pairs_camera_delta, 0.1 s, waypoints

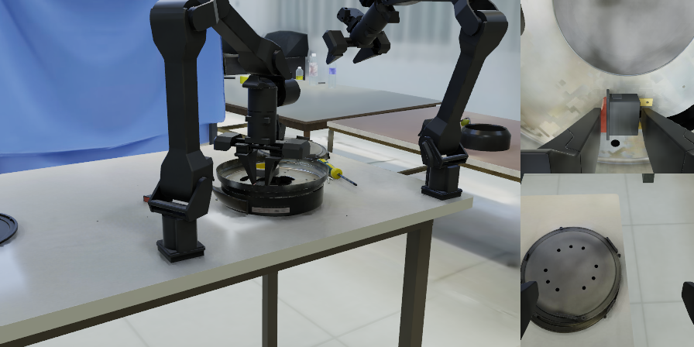R 216 -296 1443, -40 47 79, 85 -13 51, 86. L 0 16 1114, -2 96 26, 93 12 -35, 23. Camera 385, 0 -96 -28

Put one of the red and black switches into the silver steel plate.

R: position x=+0 y=+0 z=+0 | L: position x=+0 y=+0 z=+0 rotation rx=+0.0 ry=+0.5 rz=-0.2 grip=+18
